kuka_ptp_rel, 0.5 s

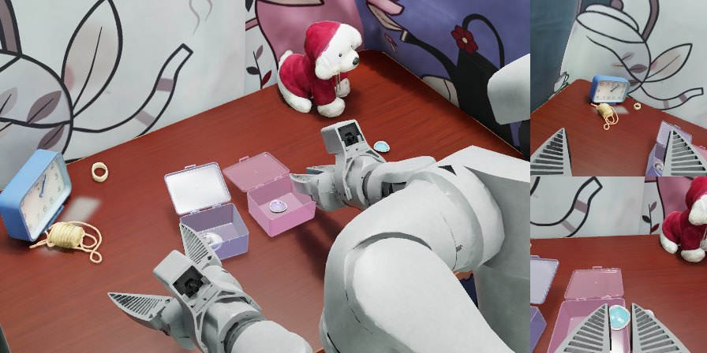R joints -94 3 -30 -145 14 -64 -48, 322 -88 81, 81 -9 -58, -11 -99 0, 25. L joints 141 -18 -9 -168 -18 31 -11, 218 257 181, 94 0 -35, 12 -94 33, 119. Base. Camera -455 547 1004, 60 -43 -68, -58 -81 0

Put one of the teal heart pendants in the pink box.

R: PTP_REL {A1 2.08, A2 1.45, A3 -2.05, A4 5.60, A5 -2.82, A6 2.32, A7 2.15}
R: GRIP(0.0)
